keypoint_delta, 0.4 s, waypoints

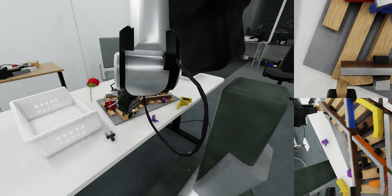R 35 283 847, -11 69 -71, -7 71 70, 19. L -98 386 569, -22 97 14, 53 0 85, 12. Camera 447, 0 48 88, 100 0 0

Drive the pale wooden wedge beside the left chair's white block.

R500500500 L500503501493500490505500510
